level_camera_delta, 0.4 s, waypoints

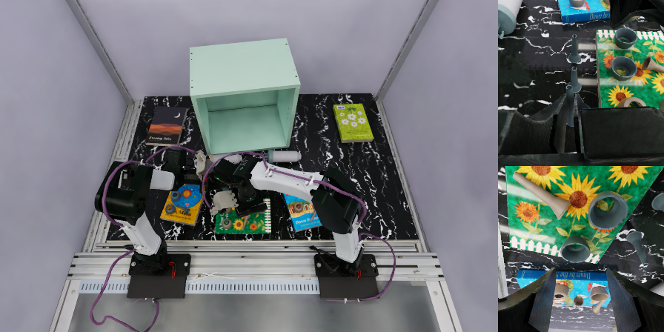R 6 876 364, -3 100 0, -32 -1 95, 54. L -109 892 449, 98 20 2, 2 -4 -100, 9. Camera 957, -2 86 51, 100 2 0

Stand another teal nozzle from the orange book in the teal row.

R510503496499501495501 L501493500503503496492
